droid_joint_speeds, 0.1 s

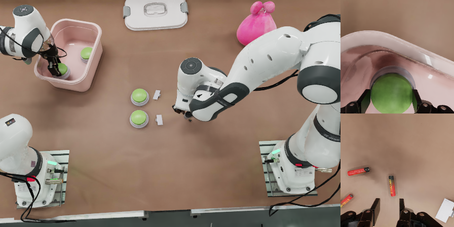R joints 61 11 1 -143 -1 155 -143, 221 -108 58, 0 0 -100, -44 90 0, 31. L joints 38 7 -46 -144 10 147 -115, 444 462 90, -6 2 -100, 99 14 -6, 66. Camera -272 -23 1195, 39 -1 -92, -5 -100 -1

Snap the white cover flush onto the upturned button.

[0.00, 0.00, 0.00, 0.00, 0.00, 0.00, 0.00, 0.63, -0.01, -0.02, 0.00, 0.01, -0.01, -0.04, 0.03, 0.67]
